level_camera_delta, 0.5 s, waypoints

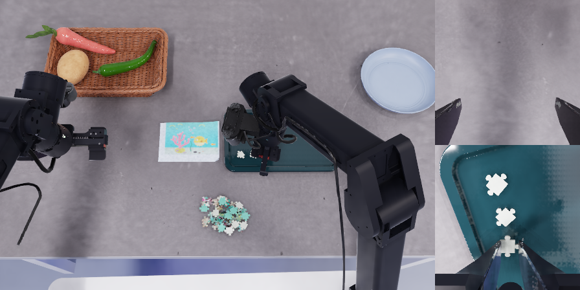R 123 821 358, 1 100 1, 22 -1 98, 16. L -275 709 309, -1 97 24, 100 0 2, 87. Camera 848, 1 91 41, 100 -1 0

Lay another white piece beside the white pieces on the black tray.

R503509503498498499505 L500500500500500500501
